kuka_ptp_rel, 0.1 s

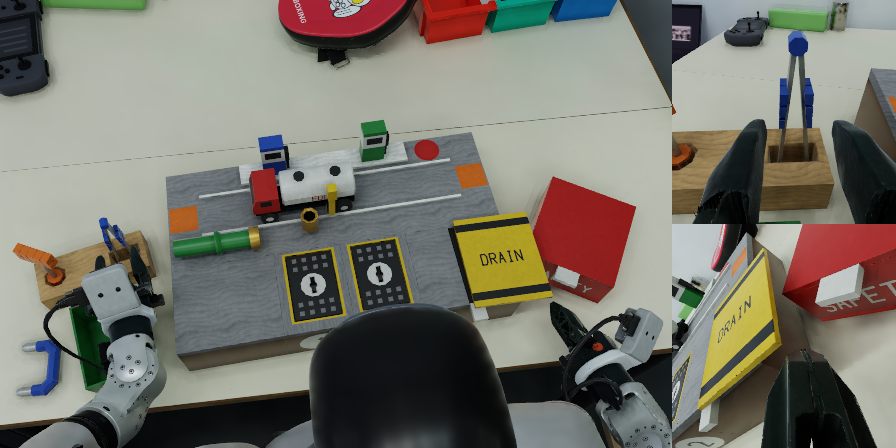R joints 36 -14 -42 -25 70 48 23, 189 -269 71, 94 15 -31, -13 -67 -73, 0. L joints -17 76 -68 -5 -70 -41 38, 330 287 97, 97 20 -14, 20 -98 1, 35. Camera -55 55 849, 46 -7 -88, -14 -99 0

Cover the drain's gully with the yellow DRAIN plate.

R: PTP_REL {A1 0.06, A2 -0.27, A3 0.09, A4 0.17, A5 -0.18, A6 -0.12, A7 0.21}
L: GRIP(36.1)
